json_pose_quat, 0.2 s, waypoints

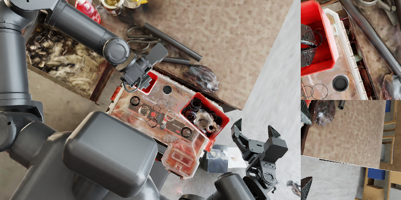R 378 -342 183, 78 21 -58, 27 -96 2, 95. L 320 80 59, 10 -4 -99, -29 -96 1, 3. Camera 148 -50 1061, 12 7 -99, 50 -87 0
{"right": {"position": [0.378, -0.342, 0.183], "rotation": [0.054, -0.882, -0.123, -0.452], "gripper": 0.095}, "left": {"position": [0.320, 0.080, 0.059], "rotation": [0.011, 0.988, -0.147, 0.053], "gripper": 0.003}}

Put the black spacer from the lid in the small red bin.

{"left": {"position": [0.320, 0.080, 0.044], "rotation": [0.010, 0.988, -0.147, 0.051], "gripper": 0.000}}
